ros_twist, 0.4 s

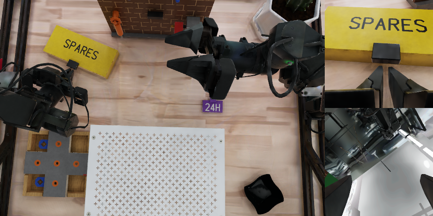R 49 -26 318, 2 99 12, -79 -6 61, 75. L 83 266 27, 77 -24 -59, -29 -96 0, 4. Camera -116 -12 742, 14 0 -99, 3 -100 0

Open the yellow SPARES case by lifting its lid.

right_twist: {linear: {x: 0.000, y: 0.000, z: 0.000}, angular: {x: 0.00, y: 0.00, z: 0.00}}
right_gripper: {position: 0.076}
left_twist: {linear: {x: 0.024, y: -0.010, z: 0.018}, angular: {x: -0.01, y: 0.00, z: 0.01}}
left_gripper: {position: 0.003}
